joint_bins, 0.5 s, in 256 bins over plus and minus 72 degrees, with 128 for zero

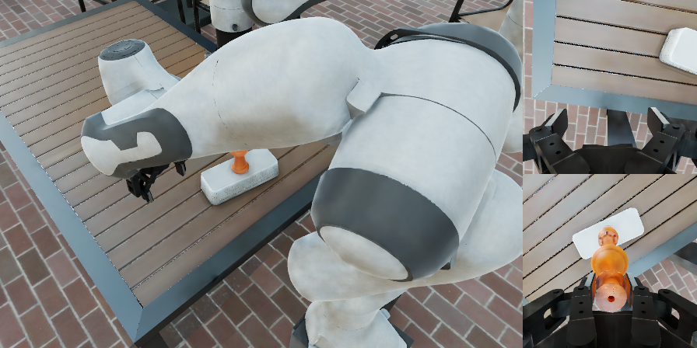R joints 43 3 -9 -109 1 113 29, 469 78 391, 0 1 -100, -64 -77 0, 32. L joints -33 -21 44 -144 18 127 -51, 426 344 297, 0 0 -100, 8 -100 0, 85. Camera -70 570 937, 44 -47 -77, -73 -68 0

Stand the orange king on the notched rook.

128 130 128 123 128 135 126 0 127 128 129 128 128 128 128 255
